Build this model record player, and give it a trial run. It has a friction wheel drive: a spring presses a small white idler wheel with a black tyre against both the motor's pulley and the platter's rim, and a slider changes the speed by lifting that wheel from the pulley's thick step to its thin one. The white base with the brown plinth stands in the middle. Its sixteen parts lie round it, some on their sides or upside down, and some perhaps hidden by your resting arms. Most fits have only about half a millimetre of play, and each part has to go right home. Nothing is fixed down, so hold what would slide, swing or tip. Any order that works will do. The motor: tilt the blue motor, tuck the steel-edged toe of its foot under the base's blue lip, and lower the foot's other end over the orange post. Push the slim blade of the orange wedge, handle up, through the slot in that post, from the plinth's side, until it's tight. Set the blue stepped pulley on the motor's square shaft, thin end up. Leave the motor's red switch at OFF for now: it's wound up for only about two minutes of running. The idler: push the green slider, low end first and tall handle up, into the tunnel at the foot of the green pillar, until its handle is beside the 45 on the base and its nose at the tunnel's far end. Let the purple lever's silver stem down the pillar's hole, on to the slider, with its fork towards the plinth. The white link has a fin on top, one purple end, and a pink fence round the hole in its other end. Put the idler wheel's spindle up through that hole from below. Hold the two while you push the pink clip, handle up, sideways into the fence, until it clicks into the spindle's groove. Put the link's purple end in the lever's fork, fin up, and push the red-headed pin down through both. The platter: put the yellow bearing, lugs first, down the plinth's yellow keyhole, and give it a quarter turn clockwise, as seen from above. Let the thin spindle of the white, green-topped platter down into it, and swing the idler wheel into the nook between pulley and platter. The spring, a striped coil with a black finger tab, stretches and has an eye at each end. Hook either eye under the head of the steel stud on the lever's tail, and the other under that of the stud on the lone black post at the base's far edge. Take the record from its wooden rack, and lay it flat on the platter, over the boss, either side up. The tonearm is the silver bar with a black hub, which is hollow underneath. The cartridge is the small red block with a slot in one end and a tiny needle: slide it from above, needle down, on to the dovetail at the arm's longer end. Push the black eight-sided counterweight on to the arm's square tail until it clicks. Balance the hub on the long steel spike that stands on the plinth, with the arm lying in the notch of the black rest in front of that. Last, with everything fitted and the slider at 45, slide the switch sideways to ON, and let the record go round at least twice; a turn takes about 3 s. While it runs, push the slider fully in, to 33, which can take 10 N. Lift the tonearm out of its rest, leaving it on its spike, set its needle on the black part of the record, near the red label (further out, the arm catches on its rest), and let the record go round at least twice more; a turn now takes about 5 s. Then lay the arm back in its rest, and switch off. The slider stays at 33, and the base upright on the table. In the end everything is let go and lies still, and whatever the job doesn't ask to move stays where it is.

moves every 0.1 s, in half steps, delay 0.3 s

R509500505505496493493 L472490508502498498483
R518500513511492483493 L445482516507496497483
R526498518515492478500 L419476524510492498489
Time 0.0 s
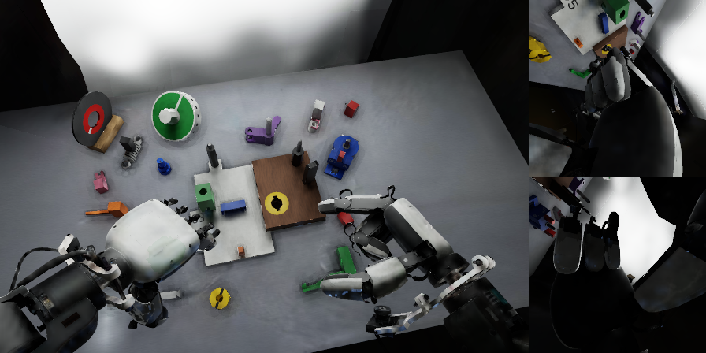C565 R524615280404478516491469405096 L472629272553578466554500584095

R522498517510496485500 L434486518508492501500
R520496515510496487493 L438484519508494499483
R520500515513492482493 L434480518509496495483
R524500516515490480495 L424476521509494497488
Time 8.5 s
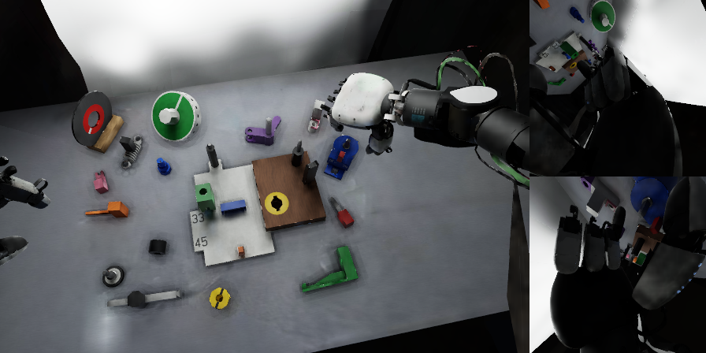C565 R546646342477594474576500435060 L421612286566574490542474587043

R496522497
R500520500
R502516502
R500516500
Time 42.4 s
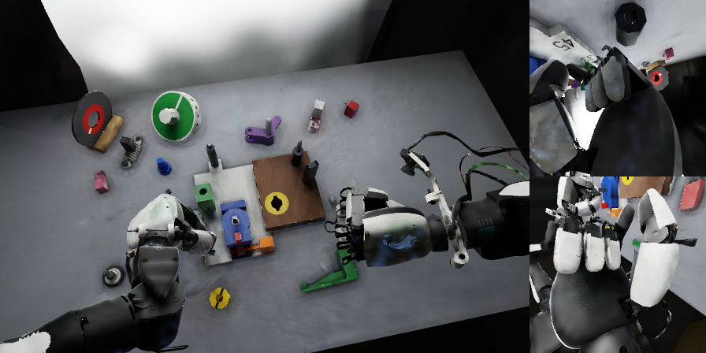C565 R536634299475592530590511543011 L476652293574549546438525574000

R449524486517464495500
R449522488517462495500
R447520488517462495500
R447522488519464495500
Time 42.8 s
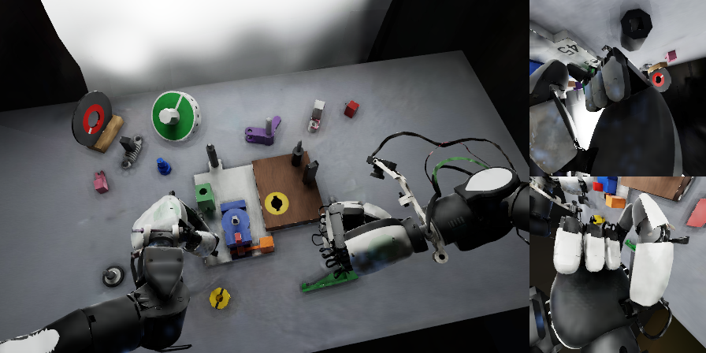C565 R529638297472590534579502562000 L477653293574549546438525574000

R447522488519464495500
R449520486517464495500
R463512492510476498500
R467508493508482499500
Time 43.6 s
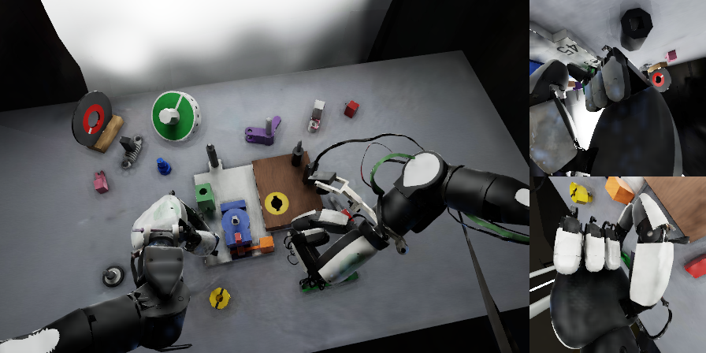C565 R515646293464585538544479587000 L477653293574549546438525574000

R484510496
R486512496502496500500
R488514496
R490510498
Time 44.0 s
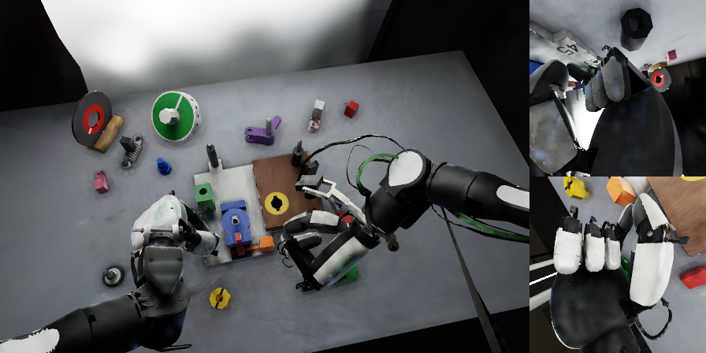C565 R512648292462584538537476590000 L477653293574549546438525574000

R494506499
R496502499
hold
hold
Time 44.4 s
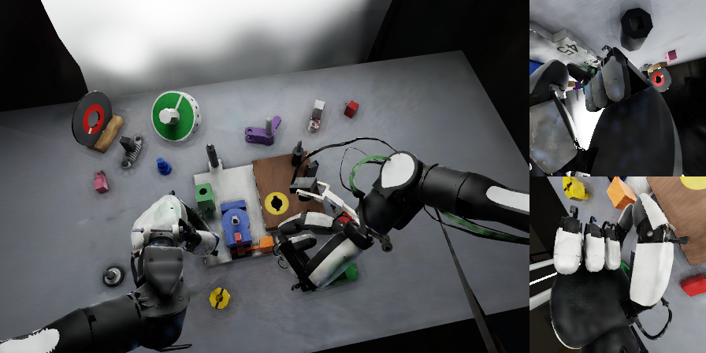C565 R510649292461583538535475590000 L477653293574549546438525574000

R492500499
R488498496
R488498496
R488498496
R488500496
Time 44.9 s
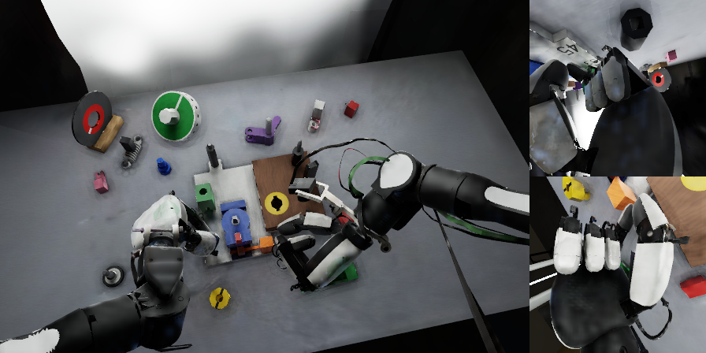C565 R509650292461583539535475590000 L477653293574549546438525574000

R488498496
R488498496
R488498498
R486498496
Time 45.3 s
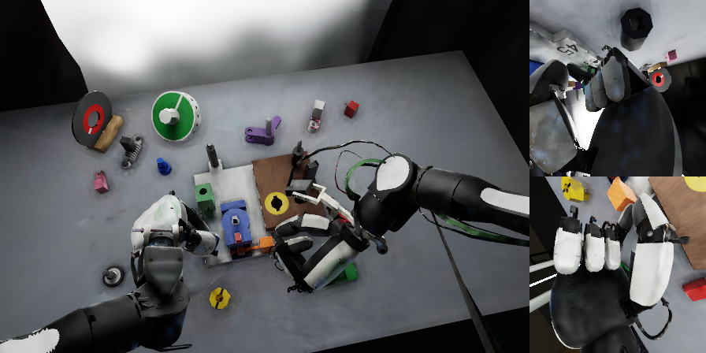C565 R508650291461584538535475590000 L477653293574549546438525574000

R483496495
R481498493
R479498493
R477498492
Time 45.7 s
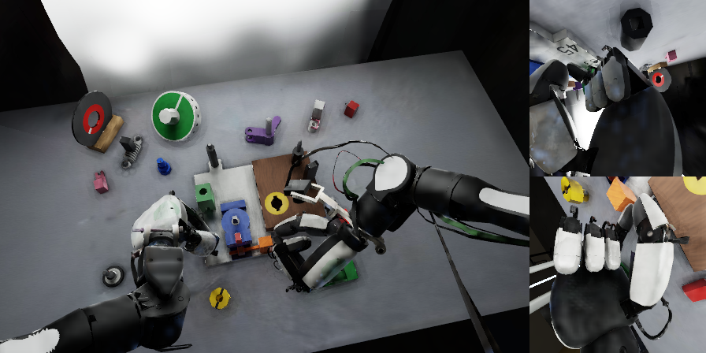C565 R508650292462584539535474590000 L477653293574549546438525574000

R475496490
R500500500500500500500
hold
hold
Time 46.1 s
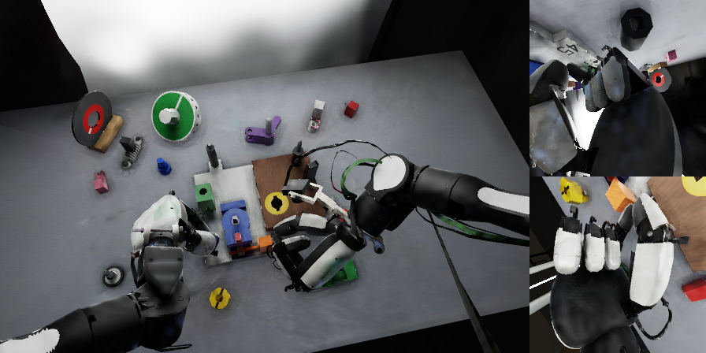C565 R508650292463584539535474590000 L477653293574549546438525574000

R496498499
R496498499 L504498501
R496498499 L508496503
R496500499 L510496503
L512498504
L512498504
L512498504
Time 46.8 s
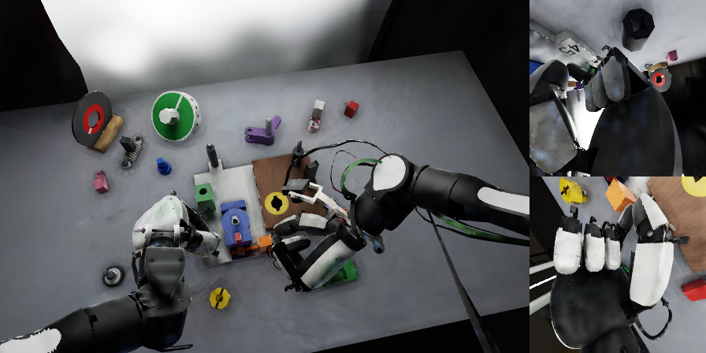C565 R508651292463584539535474590000 L478653293575549545438525574000

L510498503
L510498503
L506498503
L504498503
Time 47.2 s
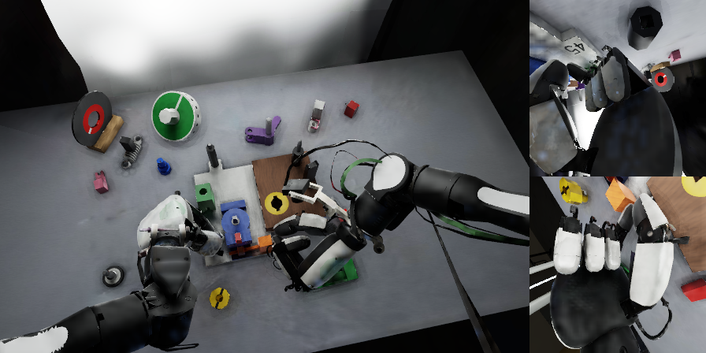C565 R508651292463584539535474590000 L479653293575549545438525574000

hold
hold
hold
R494500497 L502498502
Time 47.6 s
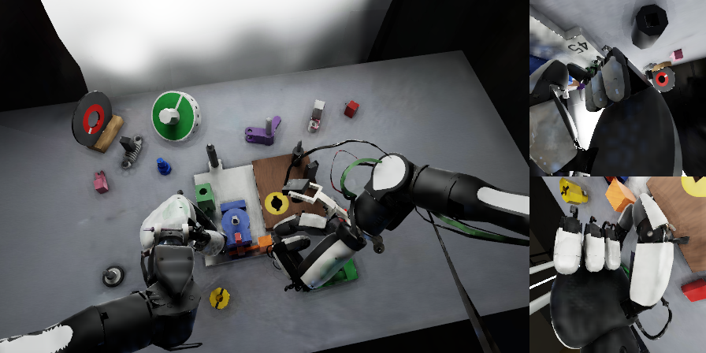C565 R508651292463584539535474590000 L481653294575549545438525574000

R492500497 L506498503
R488500496 L508500501
R484498496 L510500502
R483498495 L510500502
R479496493 L512500502
R477496492 L514500502
R473496492 L516500500
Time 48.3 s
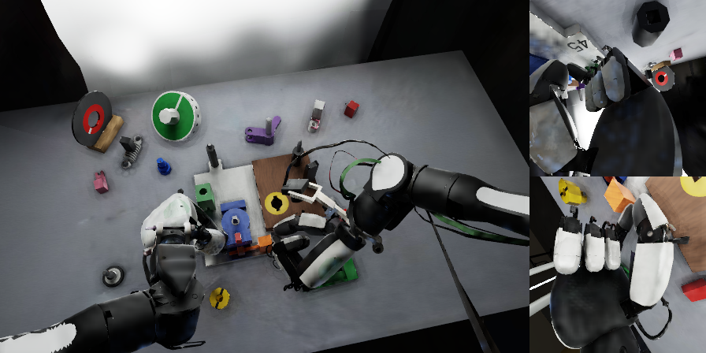C565 R508651292464585539536474590000 L481653294574550546437525574000

R471496492 L520498501
R467496489 L522498501
R465496489 L524498502501504494500
R461496488 L526498502501504494500
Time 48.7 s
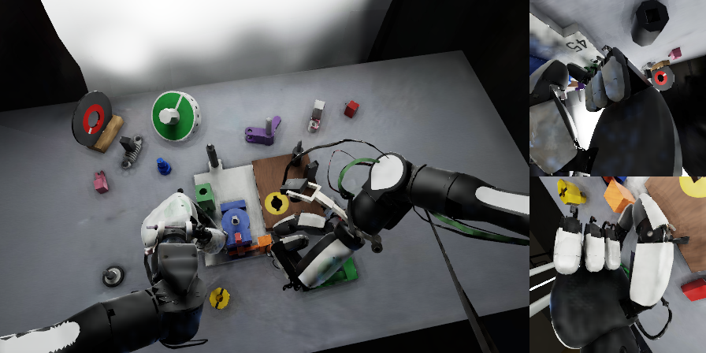C565 R508651292465585539536473590000 L481653294573551547436524573000

R459496488 L528498500501504494500
R457494487 L530498501501504494500
R454494485501498506500 L532498501501506494500
R450494484501498506500 L536498501501506494500
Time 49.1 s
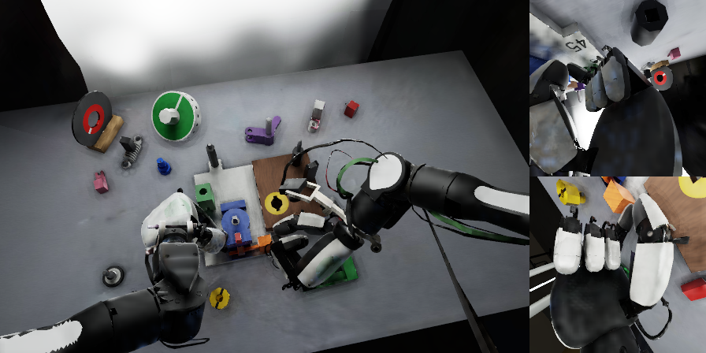C565 R508651293466586539535473590000 L480653295572551547436524573000

R452492485501498508500 L536498501501506492500
R500500500500500500500 L500500500500500500500
hold
R492500497 L506500501
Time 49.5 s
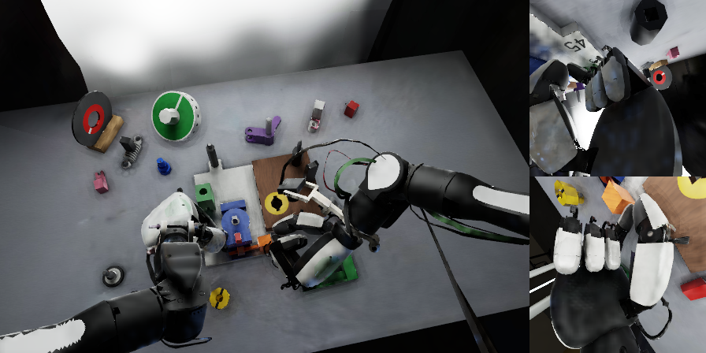C565 R507652293468586539535472589000 L480653295571552548435523572000

R492498497 L506500501
R496498497499498504500 L505500497501504496500
R503496496 L503500492501504494500
R503496494499498506500 L500498490501506492500
R505494493501498508500 L498498490499506494500
R505494495 L500500490499506496500
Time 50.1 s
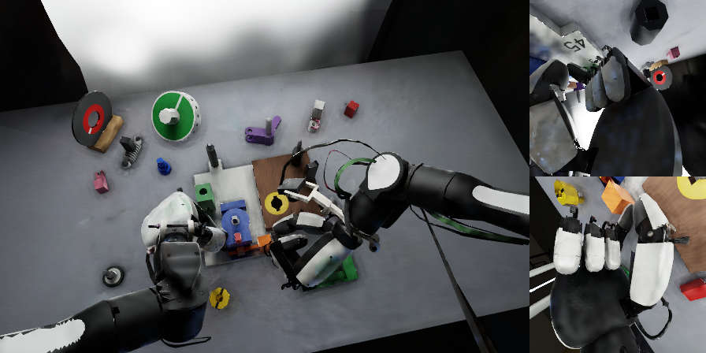C565 R507652293467586540535472589000 L480653295572551548435523573000

R505494495 L499502494
R503494494 L501502494
R503494496 L501502496
R503494496 L501502496
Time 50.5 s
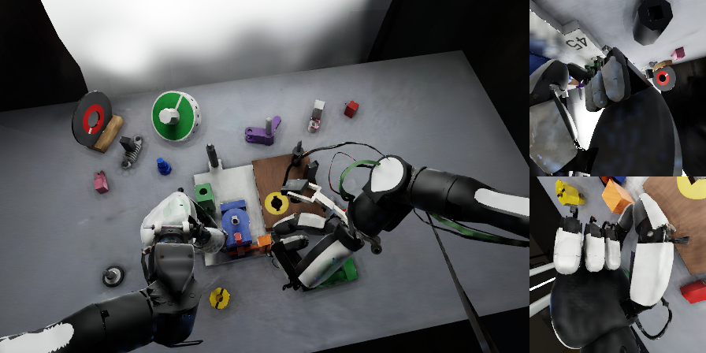C565 R507652293464584541536472589000 L481653295575548546439525575000

R503494496
R503496496
hold
hold
hold
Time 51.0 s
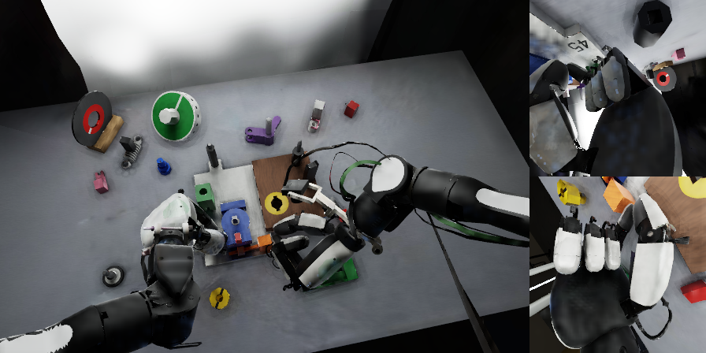C565 R508651292463584540536473589000 L481653294575548545439525575000

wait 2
R516496502500498502500 L486492498
R532492503 L471486494
R536468505495506503514 L465446501499498504514
R531446511494514501506 L467408507499496508507
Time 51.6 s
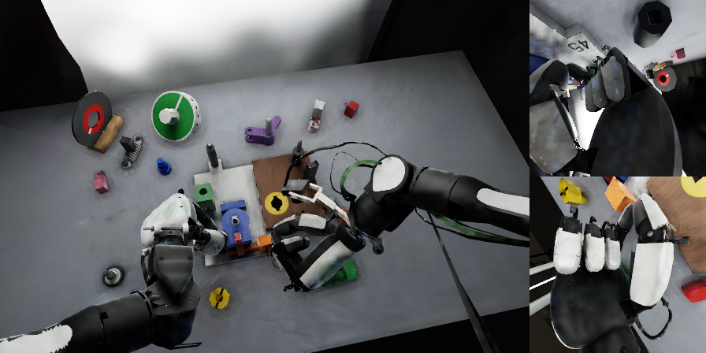C565 R508651292462584540535473590000 L481653294576548545439525575000

R534456515492520501505 L471400534500492510511
R535470520491526505505 L470414552502492512511
R540488516491526503505 L469434556500490514509
R542494517490526500507 L464452563497490518515
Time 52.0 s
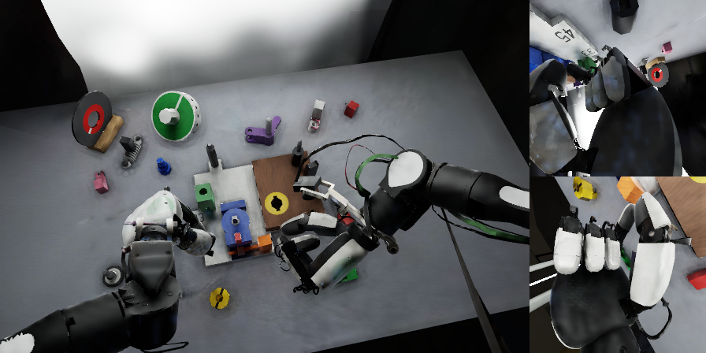C565 R511644291461584536539479590002 L476644292574553543438526574002

R542494517490526500506 L461464571497488522514
R540494516490526500505 L463474569497488520511
R542494515490526500508 L465486570495488521516
R542494517490528500508 L463494569492490523514
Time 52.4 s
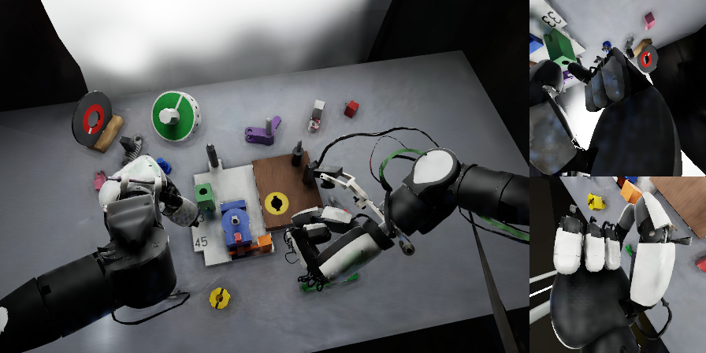C565 R515639293462585535553489584003 L468633301564563544432520571011

R540494516490526498507 L466498566495490521511
R540494514490526498509 L466508564495490519509
R540492514490526500508 L464520563493490521507
R540494514490526500507 L464524561493490521506
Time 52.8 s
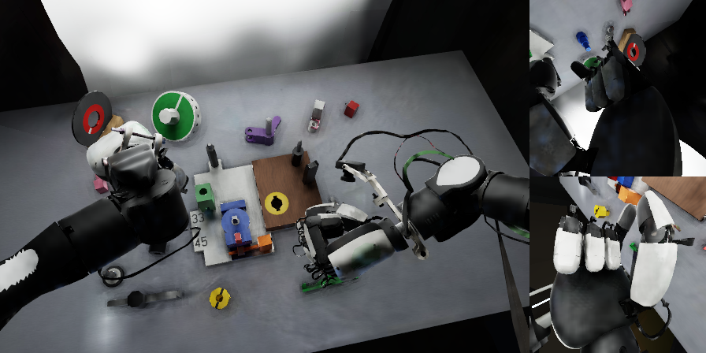C565 R519636294464587534565497576006 L461631312552574544427512567021

R542494515490526500509 L476540551493492517505
R542492515488526500509 L484560540494494513505
R541494512490524498507 L488566528494494511500
R544490515488528500510 L494542515497496508500
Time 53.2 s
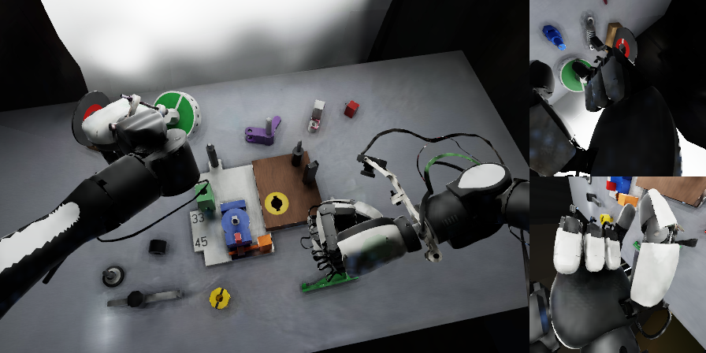C565 R524634296467589532576505565010 L453633323538582543422504562026

R550488516484534502509 L499516506
R554486516484538502511
R556486517484536502510
R556486515482536501512
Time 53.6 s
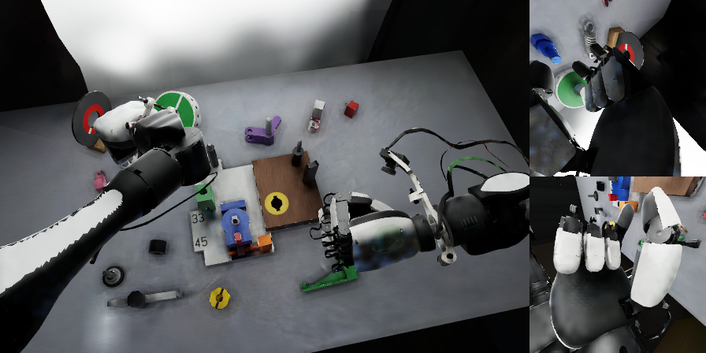C565 R530631298469591529586515548016 L450644329530586541419500559027

R554486514484536502510
R554484514484536502512
R555486512482536501510
R554484514482536501511
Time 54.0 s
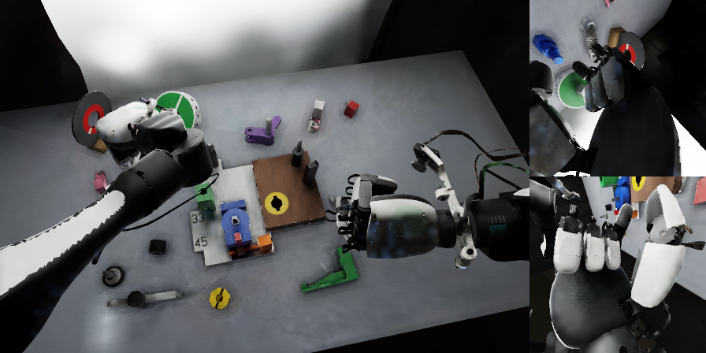C565 R537627300471592525594523527022 L450644328530586541420500559027

R552484514482536501509
R552484514484536502508
R552482514484536502506
R553482512482536501505
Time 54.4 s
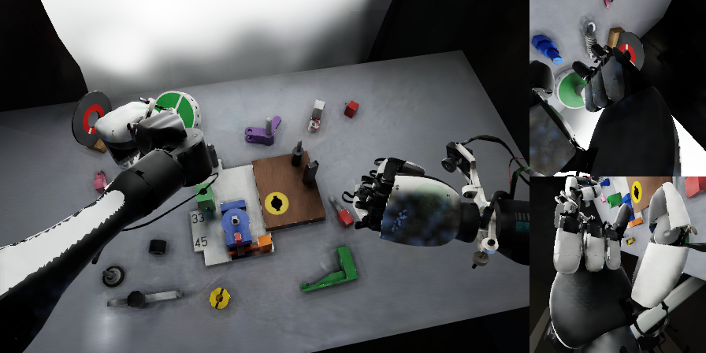C565 R546623303471594519595530498030 L450644329530586541419500559027

R552482514482536501505
R551480514484536502500
R550478516484534502500
R547480513486532502500
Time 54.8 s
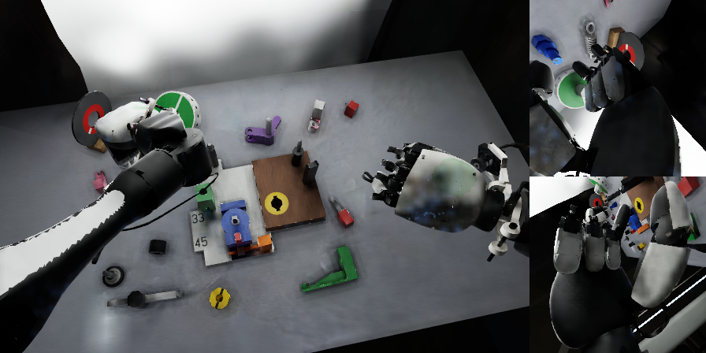C565 R552620305470594514591532475033 L450644329530586541419500559027

R542480515490528502500
R535486509490524500500
R525492506494514499500
R521492505494510499500
